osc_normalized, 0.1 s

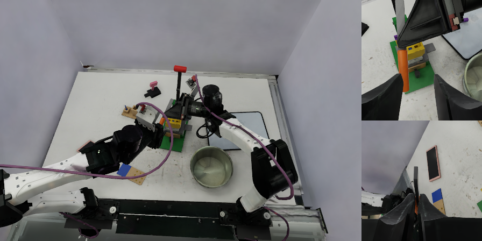R 323 14 235, 28 94 -19, 46 -30 -84, 3. L 242 36 265, 84 -47 -28, -49 -87 -1, 39. Camera -152 -48 935, 54 1 -84, 3 -100 1

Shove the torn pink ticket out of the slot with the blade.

[-0.012, -0.014, 0.002, 0.006, 0.019, 0.003, 1.00, 0.000, 0.000, 0.000, 0.000, 0.000, 0.000, 0.17]
